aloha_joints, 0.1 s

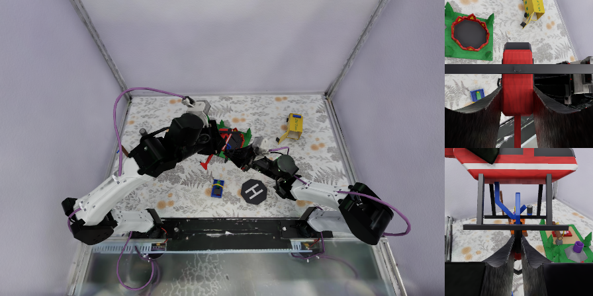R joints 45 71 24 62 -20 7, 220 5 271, 39 89 24, 92 -40 -2, 9. L joints -54 71 88 -48 -13 -38, 213 35 362, 69 -54 -48, -36 -83 42, 34. Camera -170 14 965, 51 2 -86, 0 -100 -2
[-0.939, 1.235, 1.541, -0.831, -0.221, -0.655, 0.38, 0.789, 1.244, 0.425, 1.075, -0.345, 0.119, 0.10]

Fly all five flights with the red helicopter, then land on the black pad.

[-0.939, 1.235, 1.541, -0.831, -0.221, -0.655, 0.00, 0.788, 1.225, 0.426, 1.059, -0.344, 0.122, 0.00]
